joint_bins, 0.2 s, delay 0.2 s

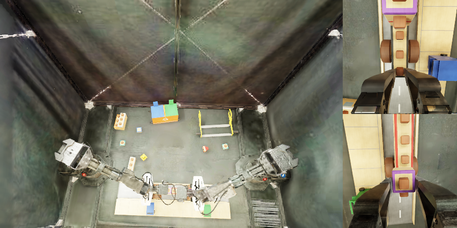R joints 25 1 17 -13 60 29, -131 -97 133, 10 25 -96, 99 2 11, 31. L joints -22 3 27 5 49 -25, -124 122 73, 1 -18 -98, -100 0 -1, 13. Camera -224 7 1240, 44 1 -90, 3 -100 0

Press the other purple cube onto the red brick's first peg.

126 125 130 128 127 125 0 128 128 128 126 129 129 0
